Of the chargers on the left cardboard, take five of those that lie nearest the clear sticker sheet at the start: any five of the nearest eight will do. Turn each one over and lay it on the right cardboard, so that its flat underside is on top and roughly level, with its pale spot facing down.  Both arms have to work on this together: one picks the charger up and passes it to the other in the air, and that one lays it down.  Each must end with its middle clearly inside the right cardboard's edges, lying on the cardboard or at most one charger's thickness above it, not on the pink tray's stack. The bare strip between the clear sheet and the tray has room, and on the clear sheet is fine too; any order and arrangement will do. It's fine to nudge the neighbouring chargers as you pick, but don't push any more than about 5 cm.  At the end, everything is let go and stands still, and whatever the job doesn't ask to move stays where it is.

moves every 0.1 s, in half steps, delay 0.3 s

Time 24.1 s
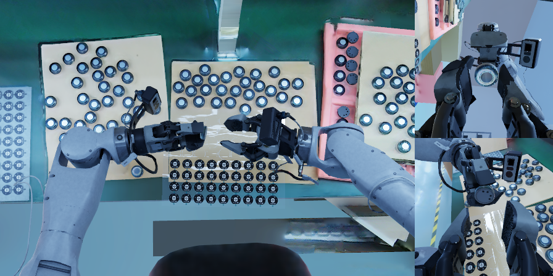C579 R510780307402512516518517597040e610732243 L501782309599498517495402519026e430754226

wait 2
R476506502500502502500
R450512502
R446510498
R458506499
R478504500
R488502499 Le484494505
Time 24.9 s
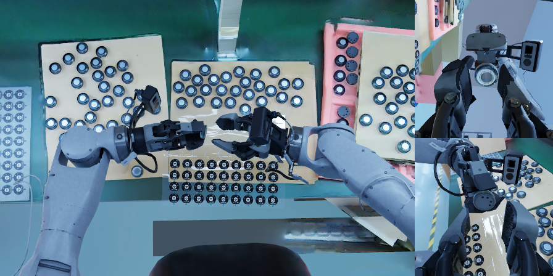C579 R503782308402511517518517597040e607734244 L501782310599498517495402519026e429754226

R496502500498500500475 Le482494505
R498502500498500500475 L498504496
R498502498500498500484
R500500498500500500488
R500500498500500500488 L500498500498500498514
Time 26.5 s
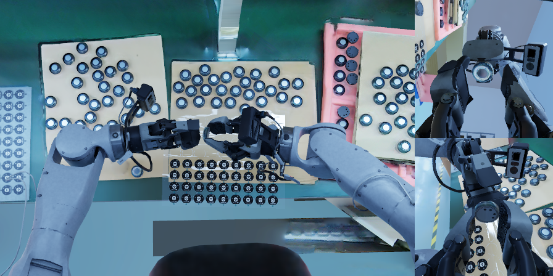C579 R503784308404521517521518596027e607732245 L497783310598507517504402517034e423752226

R533512510492504467490 L459522483505500538500e443478480
R533514510490504467490 L459524479505502540500
R529514512490506467490 L461524479507502539500
R529516514492506467490 L461524481507502539500
R525518512492504467490 L463526479505502538500
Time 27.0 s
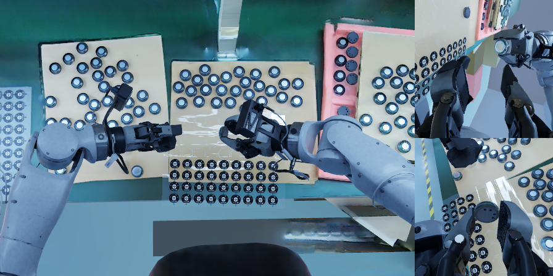C579 R512788309416551517531520593027e614725245 L485788308590540519539409512034e410748221

R523520514490504467490 L463526479507500539500
R517520513490502469490 L466528477507500539500
R517522515492504467490e474500522 L468530476505502538500
R519526515492506467490e470504524 L468530478505502538500
R513524513490504469490 L470530478505502538500e489492491
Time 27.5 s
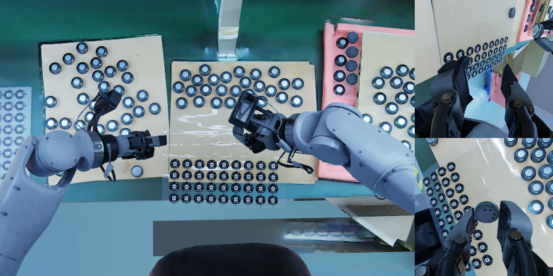C579 R520795312436575515541517590027e612720249 L475795304570568523569428507034e401743217

R513528515490504467490 L471528480507502539500e492496493
R511526517490504467490 L474530478507502537500
R507528513490504467490 L476536478505502538500
R507528513490504469490 L477534480505500536500
R500516506495502482490 L491518487505502520500
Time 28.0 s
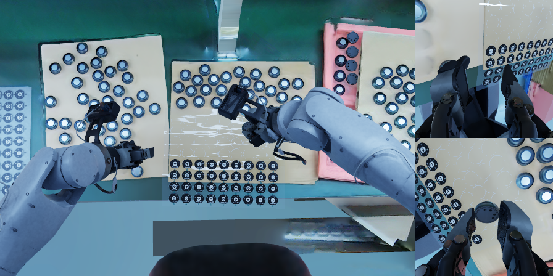C579 R526803315463593509550511586027e604720256 L466803299542587527590456503034e397740216

R498514506497502486490 L493518489503502516500
R504518506495502482490 L488522495502500522500
R502518506495502482490 L495522492503500520500
R498512506495502486490 L498516494503500514500
R498506504498500494490 L500508496501500508500
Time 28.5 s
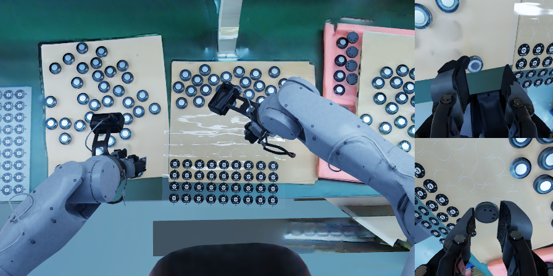C579 R528808316483599504554506584027e594720261 L461810296519593530598479502034e397739217

R498504504499500492490e482508503 L502506498501502508500e514514499
R502508502497502488490 L500510498501502512500e520516499
R494510500495502488490 L502516494501500514500
R496510500495502486490 L500518496503498516500
R496510502497502488490 L502514498503500514500
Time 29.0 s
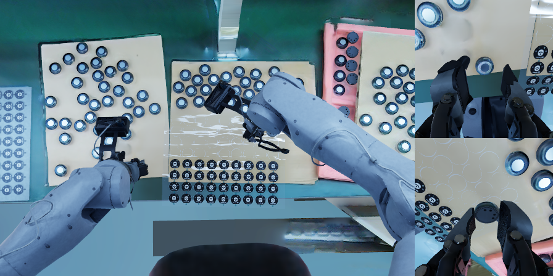C579 R529811317494600501555502583027e586721264 L460812296508594532600491501034e399741219

R496504504498500494490 L502508498499500508500
Le508508495
Le507508490
L502502496
hold
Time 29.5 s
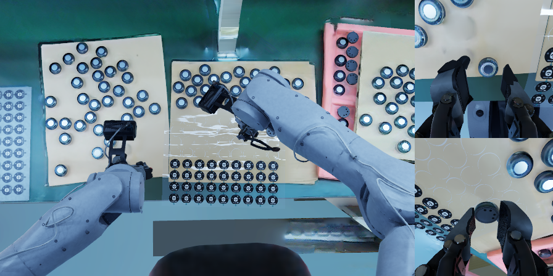C579 R528813317502600498556500583027e580722265 L459815295499594534600501501034e402742221

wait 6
R498512500 L502514498
R498524500 L504526496
R498530498 L502532494
R498528498 L502530494e518522475
R498520498 L500524496e518522475
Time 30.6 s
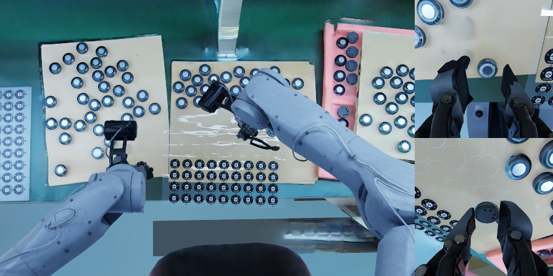C579 R528815318502600499556500583027e579723265 L460818295499594534600500502034e404745219

R500516498 L500518494
R500510498 L498508500
R500506498 L500504502
R498504498500500500514 L500502502502502498479e509510487
R500504498500500500514 L500502502502502498479e511512483
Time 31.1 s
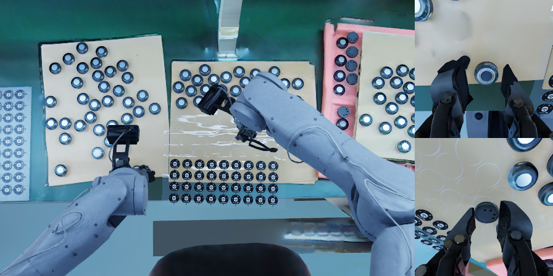C579 R528819318502600498556500583027e577724265 L460822294499594533600500502034e407748216

R500504498500500500511 L500504496498500500488
L500502496498500500488
R500492500502500504500 L502490498498500494488
R500482500503500510500 L502478500499500488490
R500468500508498523500 L503460508498500476490
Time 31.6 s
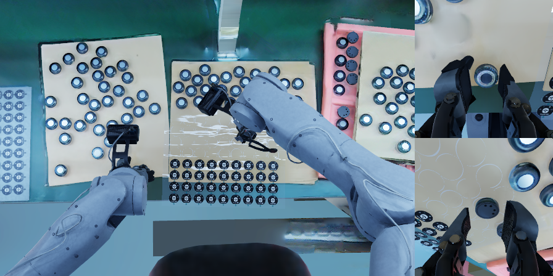C579 R528819317502600498556500583040e579724264 L460822294500594534600500501027e408749214

R500460500510496531500 L509452513495500466490
R504456498510496533500 L509450519497498464490e498504478
R502456498512496533500 L513452519497498464490e505508480
R500458494511496535500 L521456518495498462490
R503462490509496535500 L521456520495498462490
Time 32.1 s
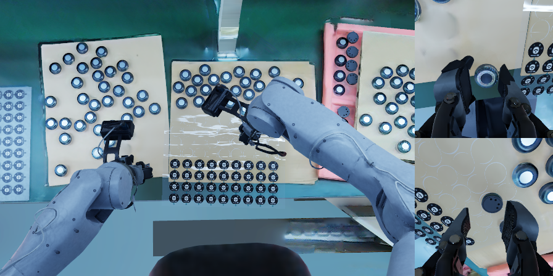C579 R526812317481598505553506585040e591723261 L464814295523593529597476501027e406748212

R503462488508498533500 L520460522495498464490
R499462488510498533500 L522464522495498464490
R497462488510496533500 L526464522495498462490
R499464486510496533500 L526464524495498462490
R497464488510496533500 L528466524495498464490
